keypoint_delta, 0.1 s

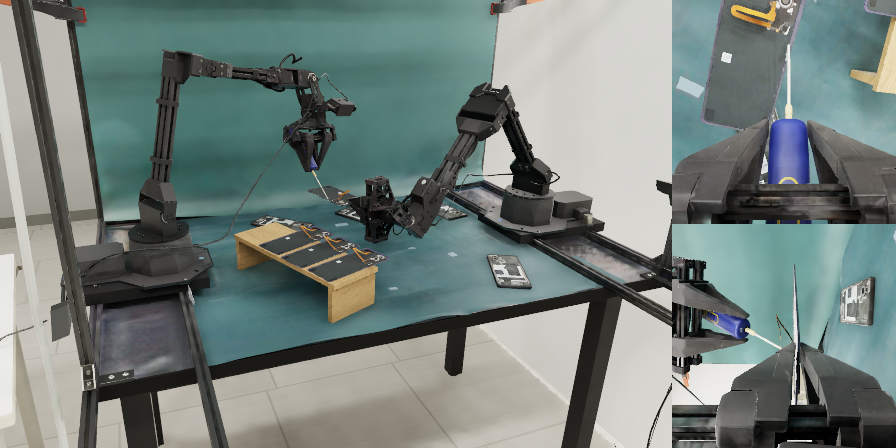R 52 430 1266, -56 0 83, 1 100 1, 2. L -56 360 1324, 8 97 -25, -62 -15 -77, 27. Camera 553, 0 36 93, 100 -1 0

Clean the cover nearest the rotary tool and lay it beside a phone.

R500500500500504500500495500 L483501518519504521484496480
